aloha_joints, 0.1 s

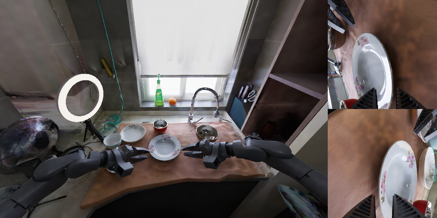R joints -50 -52 -15 -101 -45 42 28, 498 -95 63, 41 71 -58, 29 50 82, 25. L joints 68 48 1 -112 47 -33 -31, 480 126 64, 53 -63 -57, -37 43 -82, 27. Base. Camera 51 25 651, 84 0 -55, 0 -100 0
[1.187, 0.844, 0.012, -1.951, 0.816, -0.580, -0.538, 0.23, -0.880, -0.909, -0.260, -1.755, -0.781, 0.735, 0.490, 0.21, 0.000, 0.000, 0.000]

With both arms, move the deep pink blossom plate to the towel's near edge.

[1.171, 0.840, 0.035, -1.938, 0.832, -0.580, -0.539, 0.23, -0.866, -0.901, -0.277, -1.746, -0.789, 0.733, 0.491, 0.20, 0.000, 0.000, 0.000]
